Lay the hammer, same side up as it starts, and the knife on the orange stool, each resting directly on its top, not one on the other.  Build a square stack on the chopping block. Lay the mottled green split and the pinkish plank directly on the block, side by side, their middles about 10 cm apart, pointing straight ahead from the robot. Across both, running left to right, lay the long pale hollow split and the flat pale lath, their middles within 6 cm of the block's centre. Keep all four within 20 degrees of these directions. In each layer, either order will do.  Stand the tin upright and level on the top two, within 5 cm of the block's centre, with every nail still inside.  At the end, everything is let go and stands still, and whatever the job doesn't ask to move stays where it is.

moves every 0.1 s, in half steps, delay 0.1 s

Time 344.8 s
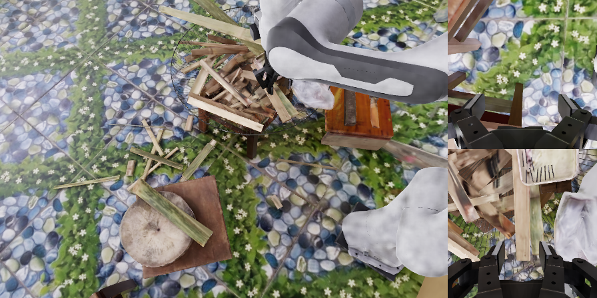C567 R535651357514599496594488532040e615576279 L470669208501600497580498440085e562584137

R517498488
R511498492
R505498494
R500500496
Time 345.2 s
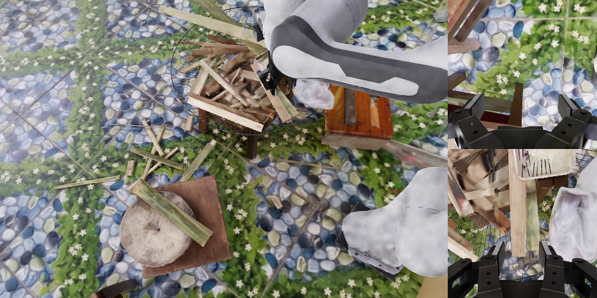C567 R538650356514599494593488534040e616576278 L470669208501600497580498440085e562584137

hold
R496502498
R496502500
R496500500
R496500500
R496500500
R496500500
R496500500
R496500500
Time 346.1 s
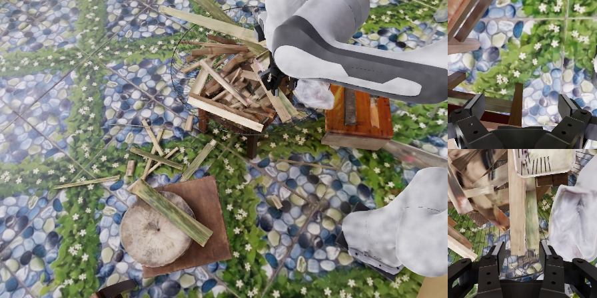C567 R538650356514599494593489534040e616576278 L470669208501600497580498440085e562584137

hold
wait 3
R495524511503500495500
R491548518505500491500
R491568522506500488500
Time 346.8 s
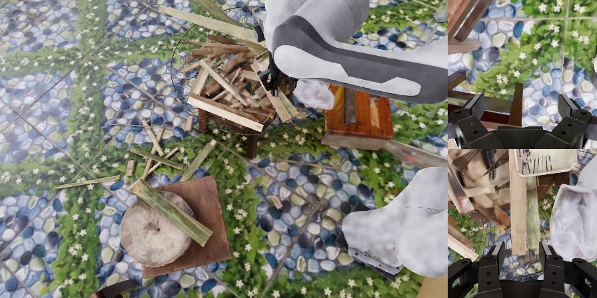C567 R538651355514599493593489534040e616576278 L470669208501600497580498440085e562584137

R489578526507500486500
R494574526509500487500
R497552523510500489500
R502540519510500494500
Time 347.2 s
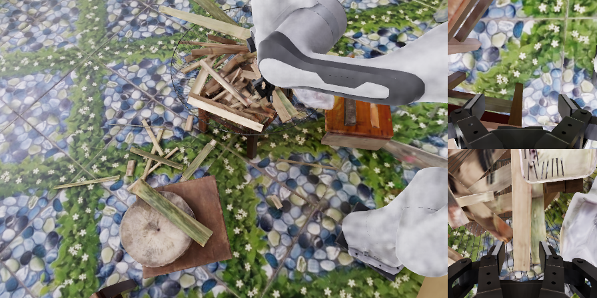C567 R536661357519598492592484535040e610576281 L470669208501600497580498440085e562584137

R503530515511500496500
R505528512511502496500
R508526511510502498500
R508526511508500497500
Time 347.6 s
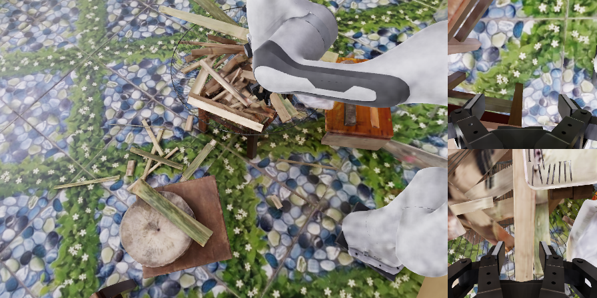C567 R536665358521598493592483535040e608576282 L470669208501600497580498440085e562584137

R507526513508500497500
R507526513508500497500
R505528512508500497500
R505522512510500498500
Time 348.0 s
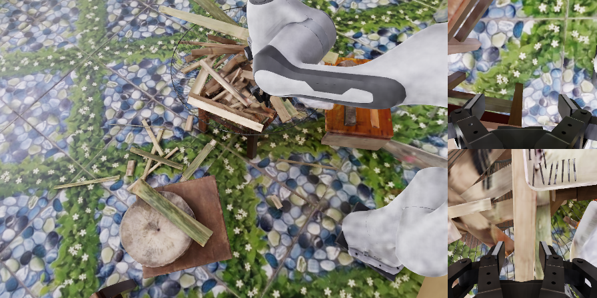C567 R536668358521598493592483534040e608576282 L470669208501600497580498440085e562584137

R505516512510500498500
R505510512510500498500
R505506512508500497500
R505504512508500497500
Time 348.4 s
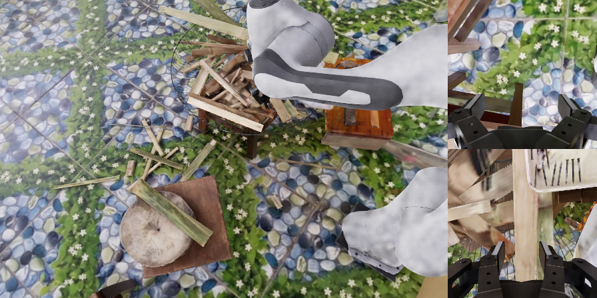C567 R536670358521598493592483534040e607577283 L470669208501600497580498440085e562584137

R505504507508500497500
R503504504
hold
hold
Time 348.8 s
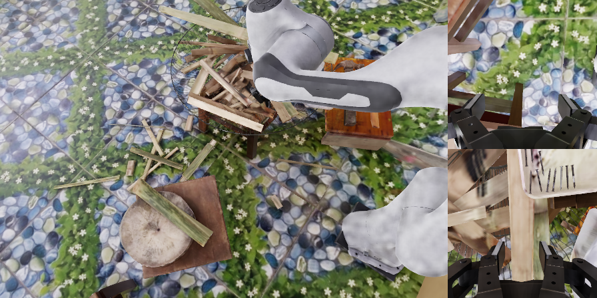C567 R537671360522598496592481534040e607577282 L470669208501600497580498440085e562584137

R499496497
R501496498
R501496498
R503496499
R503496499
hold
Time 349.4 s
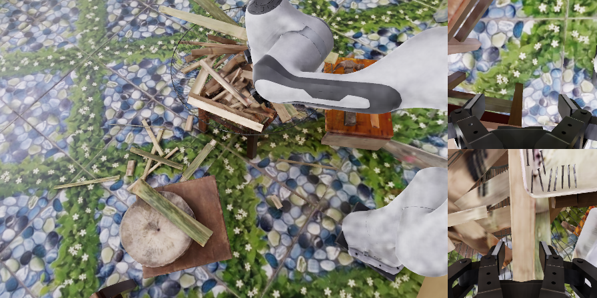C567 R537671360522598497592480534040e608577282 L470669208501600497580498440085e562584137

hold
hold
hold
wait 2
R500500500500500500460
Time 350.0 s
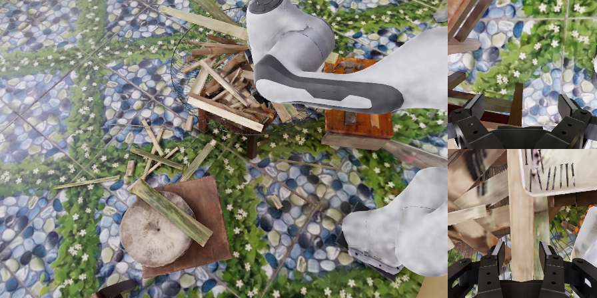C567 R537671359522598497592480534040e608576282 L470669208501600497580498440085e562584137

R500498500500500500460
R500498500500500500463
R500498500500500500472
R500498500498500499476
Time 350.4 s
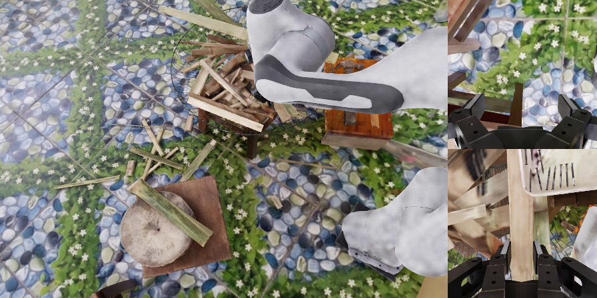C567 R537671359522598497592481534024e608576282 L470669208501600497580498440085e562584137

R500498500498500499476
R496498498498498499476
R492496498
R485494495498496499490
R477492493498494499490
R471490492498492499490
R466488492498490499490
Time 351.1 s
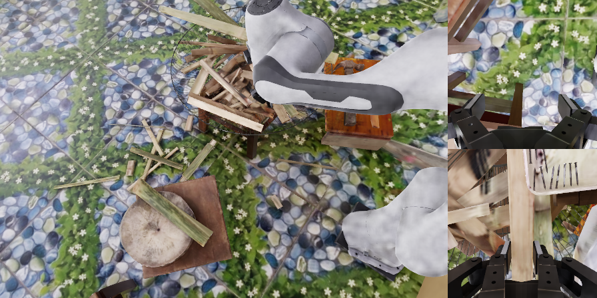C567 R536670359522598497592481535024e608576282 L470669208501600497580498440085e562584137

R463480493498490499490
R465472494498490499490
R463454497496488498490
R462440499496486498490
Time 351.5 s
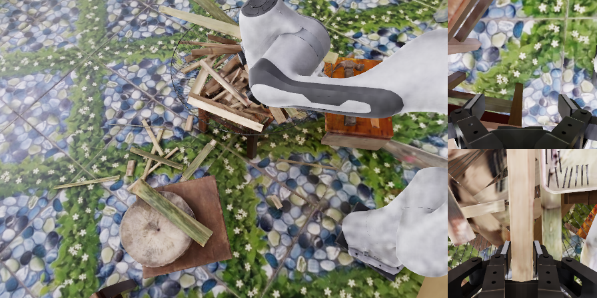C567 R533669357521598499591481537024e608576282 L470669208501600497580498440085e562584137

R455426500496482498490
R448420501496478498490
R448424501496478498490
R447434502497480496490
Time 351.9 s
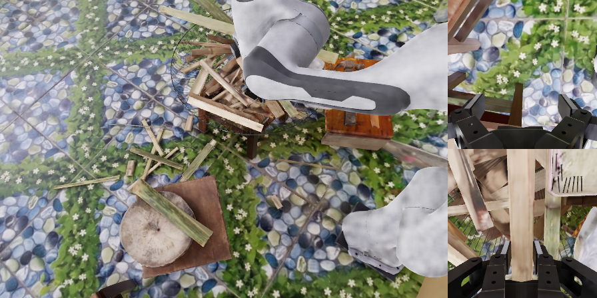C567 R528658356520598501588481544024e607576281 L470669208501600497580498440085e562584137

R460460504496486495490
R470482507496492495490
R478498507496494495490
R483504507496496495490
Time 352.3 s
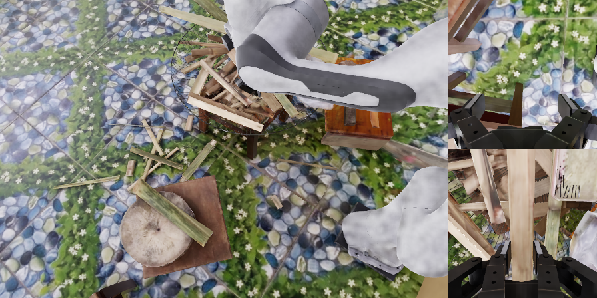C567 R524651356520598502585481549024e606577281 L470669208501600497580498440085e562584137

R484502505496496495490
R486500506496496495490
R487500504495496497490
R487500503
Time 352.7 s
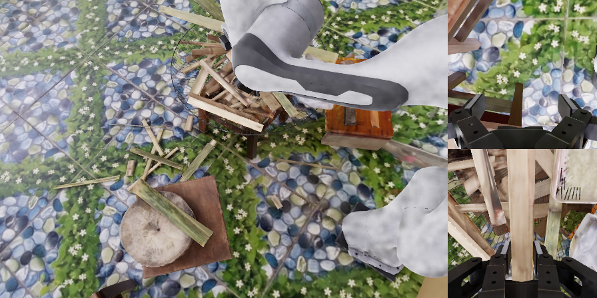C567 R523651357522598502584480550024e604577282 L470669208501600497580498440085e562584137

R491500500
R496500498
R500500496
R503498495
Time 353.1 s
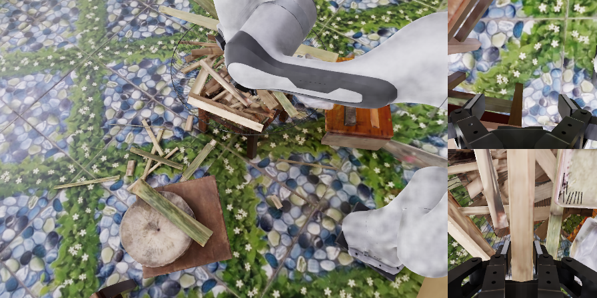C567 R522651357523597501584480551024e601578283 L470669208501600497580498440085e562584137

R503498495
R502498496
R502500496
R502500496
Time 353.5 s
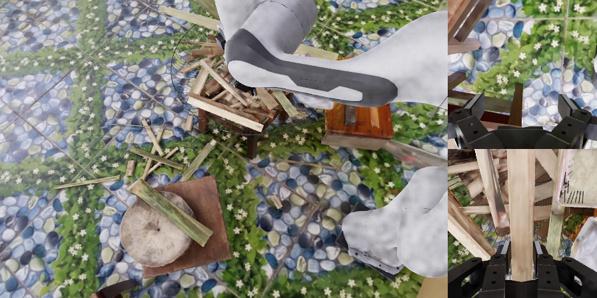C567 R522651357522597500584481551024e601578283 L470669208501600497580498440085e562584137

R502500496
R504500497
R504500497
R490500475502498501490
R478500455502496501490
R465500433503494504490
R459504418503494504490
R457504413503494504490
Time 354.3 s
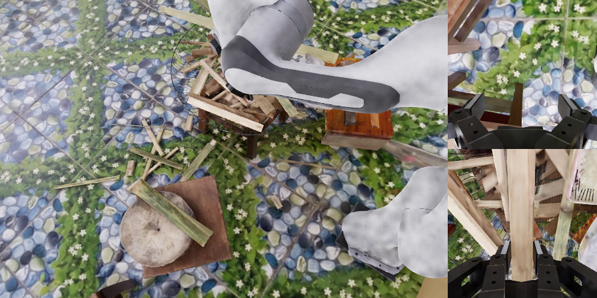C567 R518651352521598501582482554024e602577282 L470669208501600497580498440085e562584137

R457506413503494504490
R458506416503494504490
R459508418503494504490
R458508420504496506490
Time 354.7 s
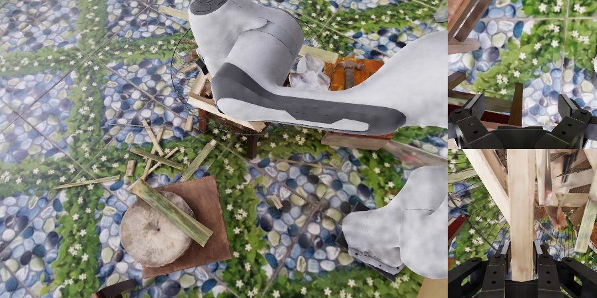C567 R510650339520598502579482559024e602577280 L470669208501600497580498440085e562584137

R458508420504496506490
R455508421504496506490
R453508420504494506490
R452510422504494506490
